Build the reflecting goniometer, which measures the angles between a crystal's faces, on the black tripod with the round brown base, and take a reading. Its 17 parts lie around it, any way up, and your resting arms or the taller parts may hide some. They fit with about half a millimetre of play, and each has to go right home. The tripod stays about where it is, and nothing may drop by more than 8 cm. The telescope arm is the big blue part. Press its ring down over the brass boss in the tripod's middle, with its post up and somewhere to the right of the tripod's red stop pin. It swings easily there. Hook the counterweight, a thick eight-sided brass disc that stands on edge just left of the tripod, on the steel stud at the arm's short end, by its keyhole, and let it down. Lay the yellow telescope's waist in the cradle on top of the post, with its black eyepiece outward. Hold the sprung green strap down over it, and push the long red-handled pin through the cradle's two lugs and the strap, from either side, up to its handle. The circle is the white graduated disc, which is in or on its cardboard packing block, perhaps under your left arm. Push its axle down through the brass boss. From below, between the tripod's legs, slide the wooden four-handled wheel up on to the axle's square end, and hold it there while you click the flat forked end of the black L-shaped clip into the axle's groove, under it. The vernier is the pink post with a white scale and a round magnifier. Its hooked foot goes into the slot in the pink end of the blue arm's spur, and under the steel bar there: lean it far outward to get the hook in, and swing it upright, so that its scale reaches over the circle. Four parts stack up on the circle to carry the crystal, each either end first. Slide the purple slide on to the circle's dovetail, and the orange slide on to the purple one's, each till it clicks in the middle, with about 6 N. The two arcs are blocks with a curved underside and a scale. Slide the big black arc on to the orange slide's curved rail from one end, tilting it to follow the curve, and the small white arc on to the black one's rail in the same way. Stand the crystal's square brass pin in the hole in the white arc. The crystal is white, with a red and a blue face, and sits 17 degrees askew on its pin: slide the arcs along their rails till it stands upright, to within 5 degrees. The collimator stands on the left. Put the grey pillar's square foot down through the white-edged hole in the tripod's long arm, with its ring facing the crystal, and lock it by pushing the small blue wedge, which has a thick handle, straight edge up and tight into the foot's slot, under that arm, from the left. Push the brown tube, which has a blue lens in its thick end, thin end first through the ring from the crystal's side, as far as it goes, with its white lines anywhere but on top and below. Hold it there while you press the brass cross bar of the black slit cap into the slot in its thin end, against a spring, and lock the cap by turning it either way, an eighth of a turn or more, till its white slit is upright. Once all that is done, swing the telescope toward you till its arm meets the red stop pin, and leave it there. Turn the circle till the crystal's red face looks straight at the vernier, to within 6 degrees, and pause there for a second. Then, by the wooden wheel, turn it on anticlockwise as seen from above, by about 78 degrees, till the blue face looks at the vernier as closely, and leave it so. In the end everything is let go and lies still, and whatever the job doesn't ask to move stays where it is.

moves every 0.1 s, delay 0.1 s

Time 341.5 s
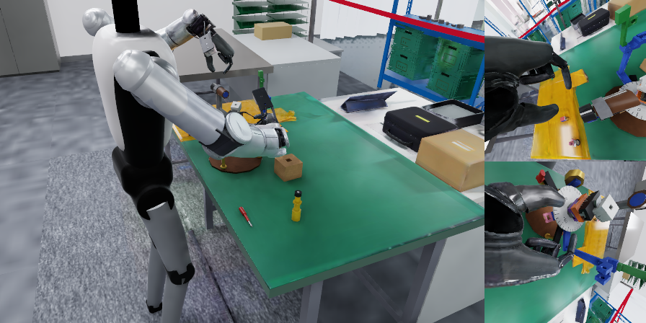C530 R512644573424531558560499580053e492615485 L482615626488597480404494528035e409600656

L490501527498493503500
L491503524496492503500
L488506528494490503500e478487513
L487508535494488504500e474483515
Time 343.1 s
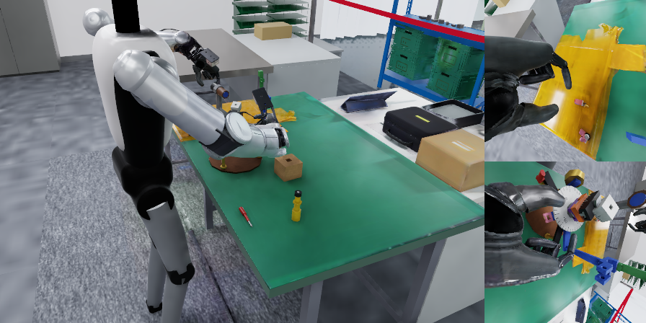C530 R512644573424531558560499580054e492615485 L468643663495588454405482475035e384596666

L497539501499494502500
L497527500499496501500
L498526500499496501500
L499531502500494501500
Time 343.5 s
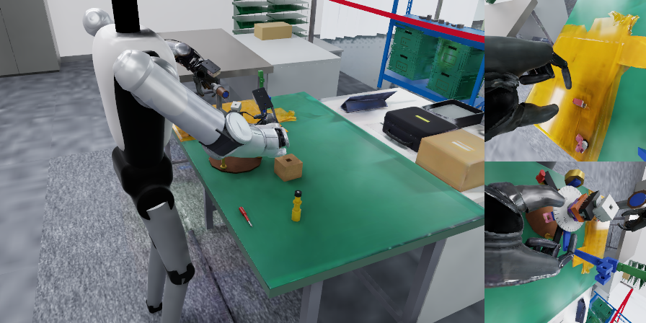C530 R512644573424531558560499580054e492615485 L467655664498588453407481468035e384601663

L498536500499494501500
L498526499499496500500
L498522500499497501500
L500520501500497501500
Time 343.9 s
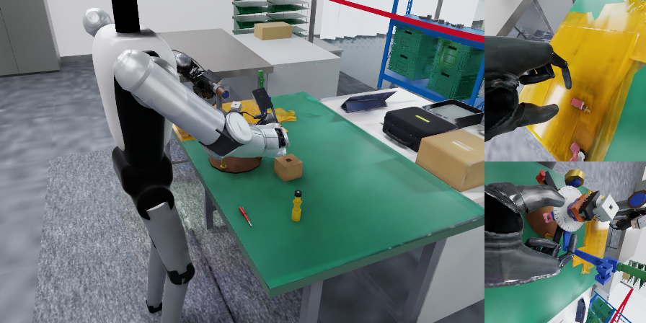C530 R512644573424531558560499580054e492615485 L467666665501588452410480462035e385605660

L500519500500497500500
L500514499499498500500
L499512500499498500500
L499510500
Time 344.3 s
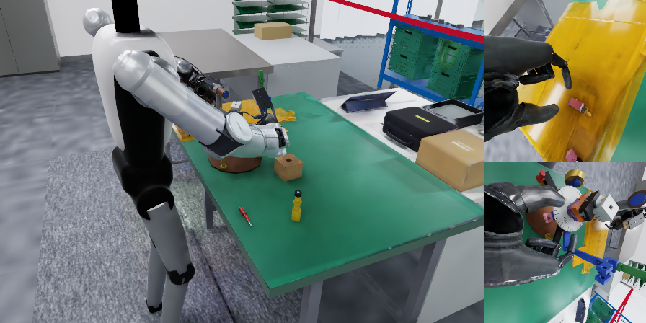C530 R512644573424531558560499580054e492615485 L467673665502588452411479458035e387608658

L499508500500499500500
L500507500
L500506500500499500500
L500506500
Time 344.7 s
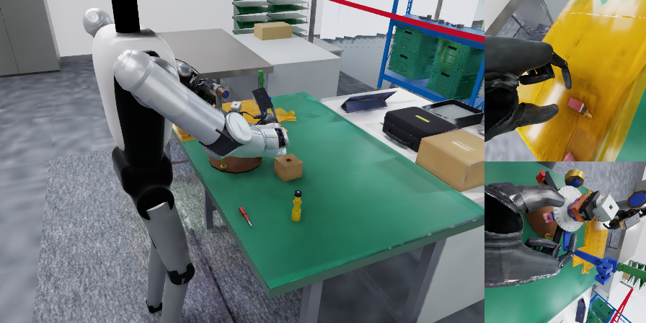C530 R512644573424531558560499580054e492615485 L466676665503587452412479457035e388609657

L500506500500498500500
L500504500
hold
hold
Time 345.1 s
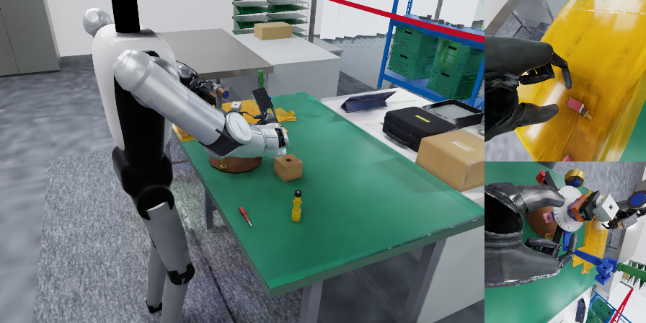C530 R512644573424531558560499580054e492615485 L466678665503588452413479456035e389610656

hold
hold
L501506496500500500489
L500510493500500500489
L499509493500501500495
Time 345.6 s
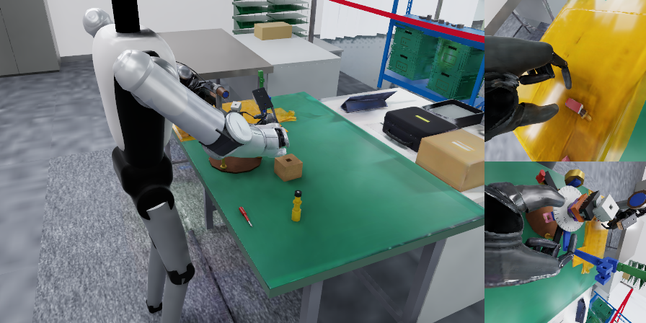C530 R512644573424531558560499580054e492615485 L467680664504587452413479455028e389610656

L499508496
L500508497
L500507495
L500506496
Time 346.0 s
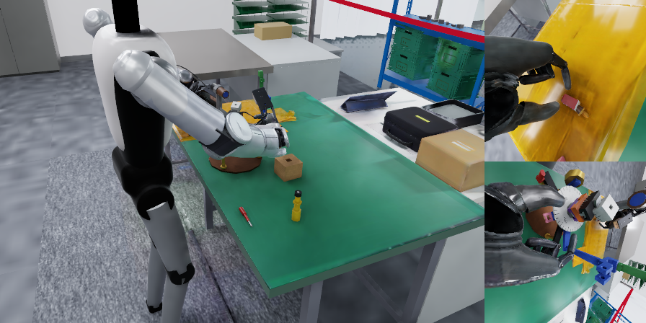C530 R512644573424531558560499580054e492615485 L467682663504587452413479456028e390612654

L499505497
L499505497
L499505497
L500505497
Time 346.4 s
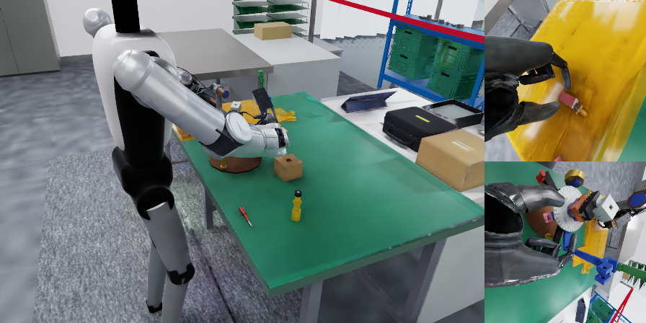C530 R512644573424531558560499580054e492615485 L467684662504587452413479456028e390613654

L500503498
L500502499
hold
hold
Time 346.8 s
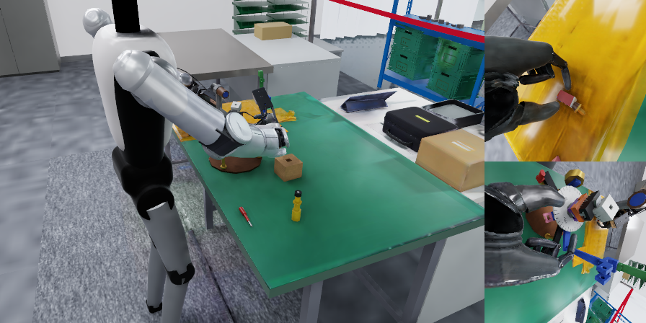C530 R512644573424531558560499580054e492615485 L467685661504587452413479456028e390613653

hold
L499500500500500501493
L500500500500500500493
hold
hold
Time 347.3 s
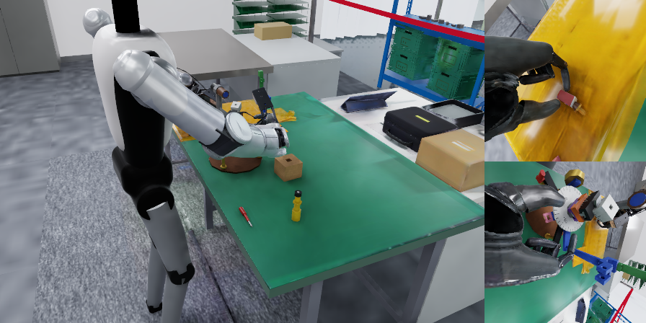C530 R512644573424531558560499580054e492615485 L466685661504587452413479456021e391613653

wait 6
L499500500
L499501500
L499502500
hold
L500502499
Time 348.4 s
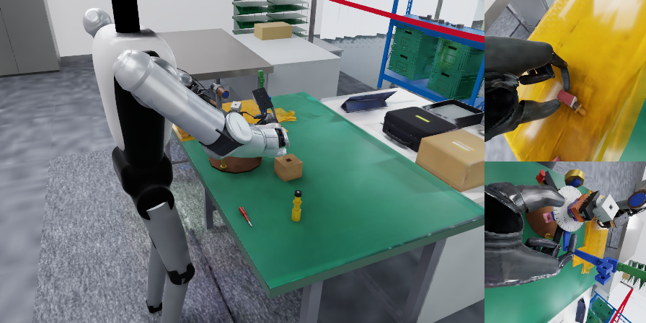C530 R512644573424531558560499580054e492615485 L466685661504587452413479456021e391613653

L500502499
hold
hold
hold
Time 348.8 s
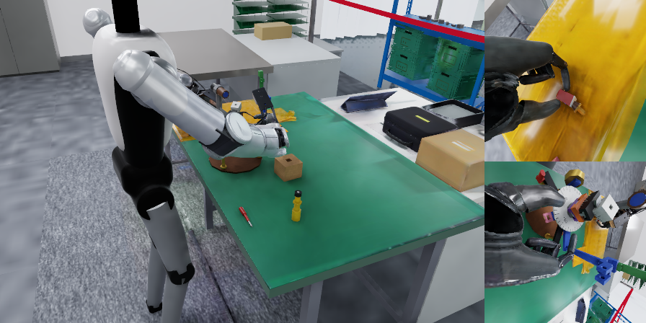C530 R512644573424531558560499580054e492615485 L466686661504587452413479456021e391613653

hold
L500500500500500501480
L500500500500500501480
L500500500500500500487
L500500500500500500487
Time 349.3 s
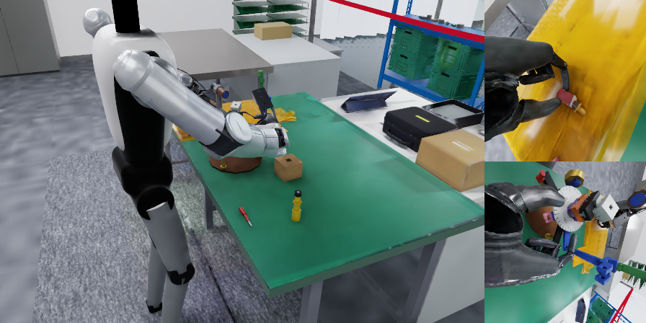C530 R512644573424531558560499580054e492615485 L466686661503587452413479456016e391613653

L500500500500500500487
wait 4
L500500500500500500514
L500500500500500500512
L500500500500500500510
hold
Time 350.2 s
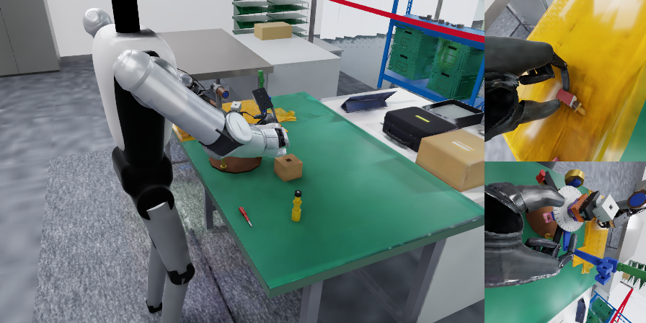C530 R512644573424531558560499580054e492615485 L466686661504587452413479456020e391614653

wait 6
L500500500502500497500
L500501500504500494500
L499501500504501493500
L498501501504500494500
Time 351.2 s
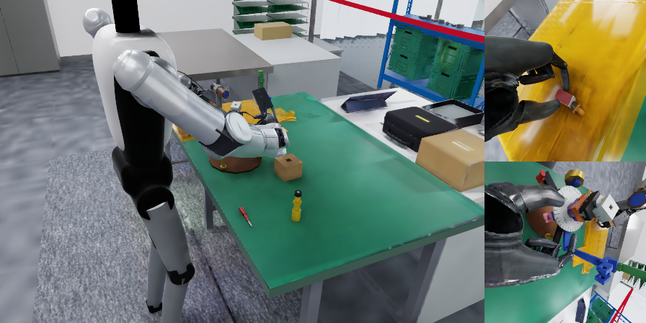C530 R512644573424531558560499580054e492615485 L467686661508589455412485455021e389614652

L499500501504500494500
L499500500504500493500
L499500501503500496500
L499501501
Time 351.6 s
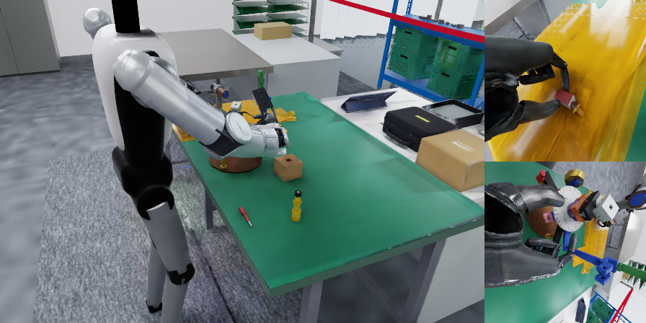C530 R512644573424531558560499580054e492615485 L467687661516590460411496455021e386615652

hold
hold
hold
hold
L500500500500500500477
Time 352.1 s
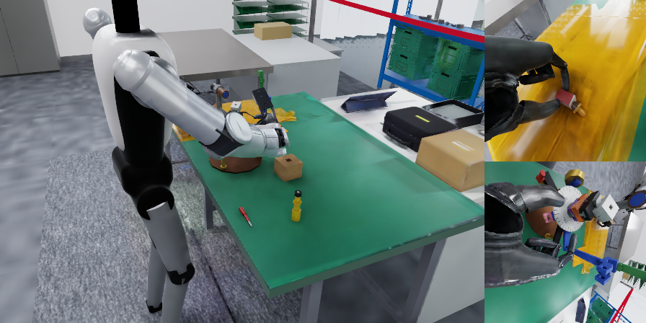C530 R512644573424531558560499580054e492615485 L467687661516590460411496455021e386615652

L500500500500500500477
L500500500500500500486
L500500500500500500486
L500500500500500500486
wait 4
L500494500
L500488500
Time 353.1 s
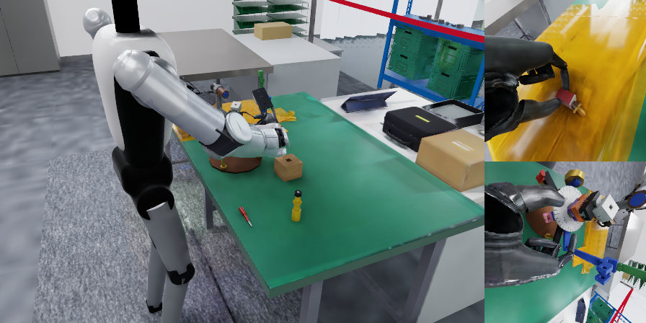C530 R512644573424531558560499580054e492615485 L467687661516590460411496455017e386615652

L499485500
L499485501
L499485501
L499485501
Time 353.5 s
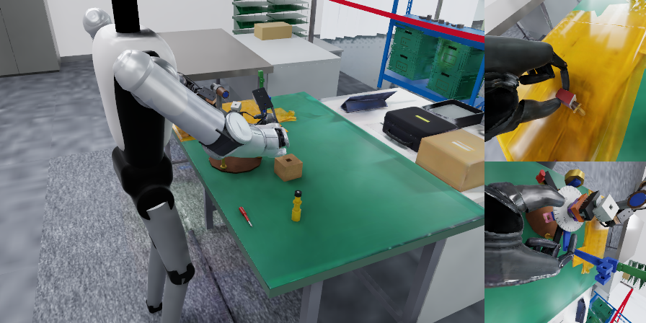C530 R512644573424531558560499580054e492615485 L467681661516590460411496455017e383613654

L499491500
L499497500
hold
hold
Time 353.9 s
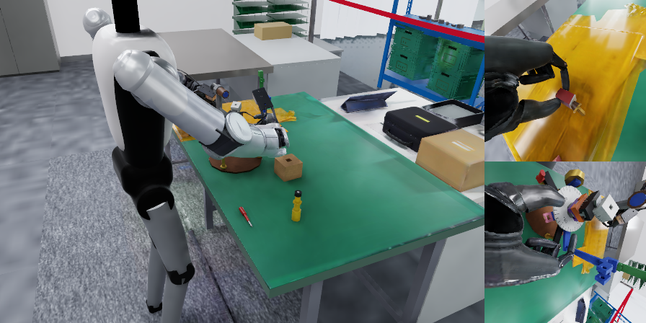C530 R512644573424531558560499580054e492615485 L467678661516590460411496455017e382611656

hold
L503486502500500499490e498491507
L506461503501501498490e495473521
L502444503501501499490e491458529
L496455501501500501490e490462523
L496479501e494481511
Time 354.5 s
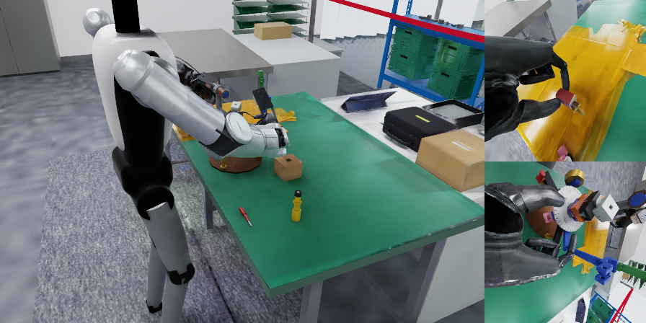C530 R512644573424531558560499580054e492615485 L467664661517590460411496455017e380602662

L499495500
hold
hold
hold
R500500500500500500483 L503487493501504499490
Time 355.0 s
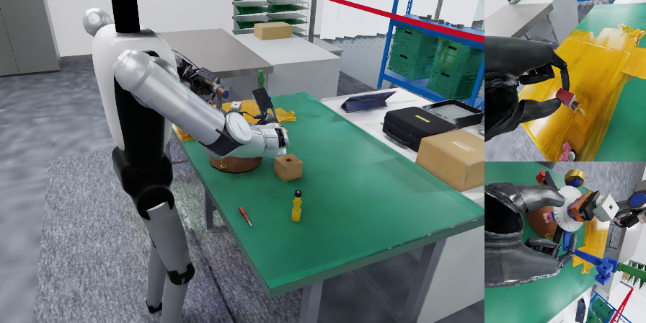C530 R512644573424531558560499580054e492615485 L466661661516590460411496455017e378598665

R500500500500500500483 L507474487503508497490
R500500500500500500492 L510467485505510496490
L509467485505510497490
L510466484505510497490
